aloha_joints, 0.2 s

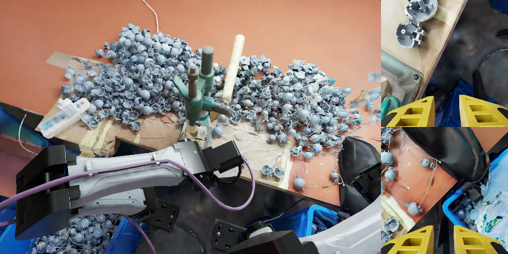R joints -49 69 68 -65 -2 -3, 180 -358 208, 29 -29 -91, -71 -71 0, 13. L joints -52 65 36 -46 -10 12, 155 10 68, 30 -10 -95, -86 -47 -23, 18. Camera -35 1 702, 44 14 -88, 31 -95 0
[-0.908, 1.129, 0.625, -0.797, -0.180, 0.218, 0.19, -0.852, 1.202, 1.188, -1.140, -0.027, -0.058, 0.14]

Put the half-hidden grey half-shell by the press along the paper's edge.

[-0.795, 0.886, 0.513, -0.833, -0.093, 0.133, 0.19, -0.852, 1.202, 1.188, -1.140, -0.027, -0.058, 0.14]
